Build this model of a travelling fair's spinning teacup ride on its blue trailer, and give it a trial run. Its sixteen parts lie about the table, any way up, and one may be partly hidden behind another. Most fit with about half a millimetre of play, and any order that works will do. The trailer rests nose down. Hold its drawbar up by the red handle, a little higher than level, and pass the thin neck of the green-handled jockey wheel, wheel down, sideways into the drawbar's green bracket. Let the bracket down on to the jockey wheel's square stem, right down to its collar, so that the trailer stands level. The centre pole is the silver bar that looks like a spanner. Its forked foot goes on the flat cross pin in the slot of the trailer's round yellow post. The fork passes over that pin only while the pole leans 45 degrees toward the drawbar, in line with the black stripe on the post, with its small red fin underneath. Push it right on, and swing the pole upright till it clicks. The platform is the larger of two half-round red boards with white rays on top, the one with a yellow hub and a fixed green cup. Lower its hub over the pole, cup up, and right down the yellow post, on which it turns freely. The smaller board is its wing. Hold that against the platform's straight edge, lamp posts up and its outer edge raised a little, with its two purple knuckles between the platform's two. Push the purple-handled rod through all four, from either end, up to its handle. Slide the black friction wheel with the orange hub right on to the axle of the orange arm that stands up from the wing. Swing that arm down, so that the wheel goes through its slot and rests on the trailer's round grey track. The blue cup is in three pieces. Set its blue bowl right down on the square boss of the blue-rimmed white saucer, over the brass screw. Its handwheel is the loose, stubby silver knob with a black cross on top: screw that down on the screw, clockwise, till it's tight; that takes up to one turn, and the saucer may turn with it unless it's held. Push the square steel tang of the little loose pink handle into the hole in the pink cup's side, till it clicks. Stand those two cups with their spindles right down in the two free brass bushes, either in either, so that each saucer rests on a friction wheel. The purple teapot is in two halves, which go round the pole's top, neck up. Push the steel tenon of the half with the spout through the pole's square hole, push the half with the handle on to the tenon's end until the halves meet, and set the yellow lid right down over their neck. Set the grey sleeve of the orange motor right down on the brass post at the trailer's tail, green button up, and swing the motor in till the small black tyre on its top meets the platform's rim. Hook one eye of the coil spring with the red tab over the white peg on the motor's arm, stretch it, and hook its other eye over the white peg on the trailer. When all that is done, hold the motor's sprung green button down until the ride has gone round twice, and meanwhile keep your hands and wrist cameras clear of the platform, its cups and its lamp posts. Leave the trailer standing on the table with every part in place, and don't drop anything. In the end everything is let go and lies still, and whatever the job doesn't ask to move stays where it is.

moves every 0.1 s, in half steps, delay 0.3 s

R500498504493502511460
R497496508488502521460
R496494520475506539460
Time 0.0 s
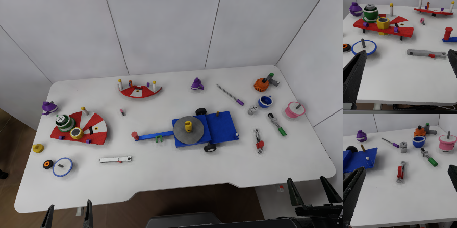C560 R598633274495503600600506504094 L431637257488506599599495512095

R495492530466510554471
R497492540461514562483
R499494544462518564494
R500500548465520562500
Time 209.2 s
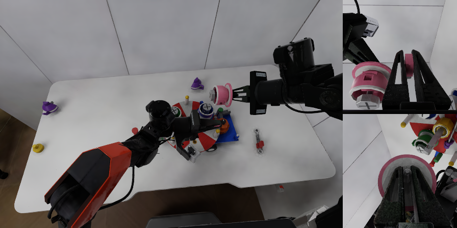C560 R544605327450572547502555417007 L537616308600502506498600500008

hold
hold
hold
hold
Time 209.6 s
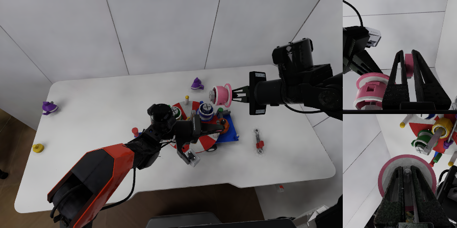C560 R544605327450573547502555417007 L538617305600501502499600505008

R500510486494502497493 L501486494498500498493
R499518472489504493493 L499472490494500497493
R500518468487504492493 L499454488491500495493
R501514472491502495493 L497440488489500493493
R502504486 L496450498495500493493
R501498494 L497468510498500496493
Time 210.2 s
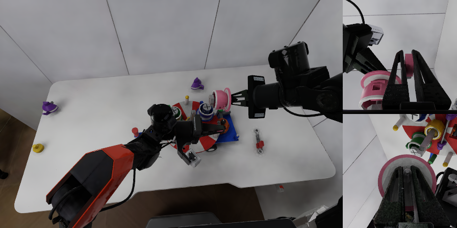C560 R544608324453577543502550413007 L538615304600500502500600502008

L497488510
L497496506
L498502504
hold
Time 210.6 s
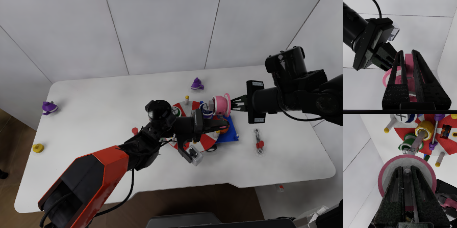C560 R544610321454579541502547412007 L539607304600497502503600498008

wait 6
L500496500496500500493
L500494502494498499493
L498492502
L498492500496498498493
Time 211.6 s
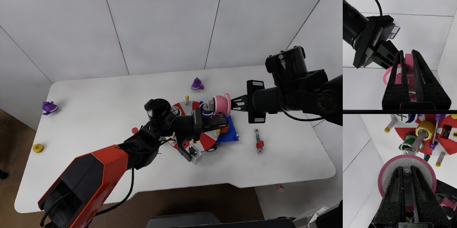C560 R544609321454579541502548412007 L538607304600497502503600497008

L498494500
L498494500
L498494500
L498494500
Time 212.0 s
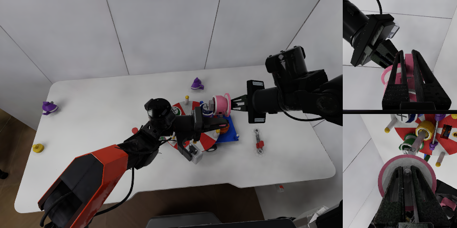C560 R544609321454579541502548412007 L538607305600497502504600493008

L498496500
L500496500
hold
hold
L500500500502502500493
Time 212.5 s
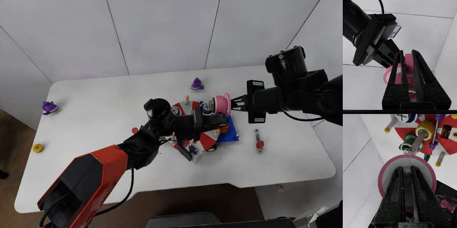C560 R544609321454579541502548412007 L538606305600496503504600493008

L500502504
L501504510
L500504514
L501508512
L500510514
L502510516
L500510516
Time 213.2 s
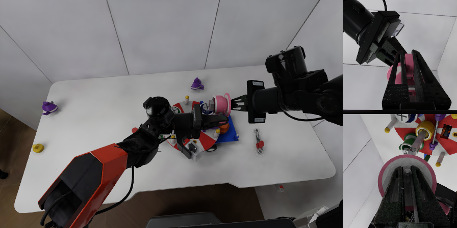C560 R544609321454579542502548412007 L538605306600495503505600494008

L500510520
L499512524
L497512524
R499502494 L500500500500500500493
